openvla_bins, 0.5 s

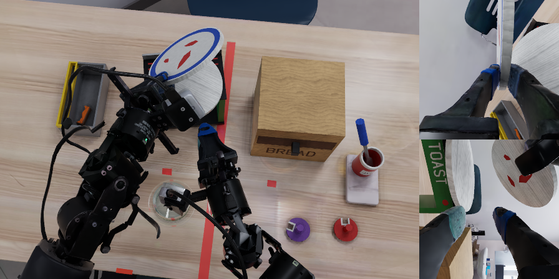R -10 -12 740, -29 -86 41, 0 -43 -90, 28. L -69 -95 703, 30 -72 63, 49 68 55, 7. Camera 899, 0 -34 -94

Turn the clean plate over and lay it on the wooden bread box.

101 126 157 146 129 132 76 87 111 129 92 137 82 0
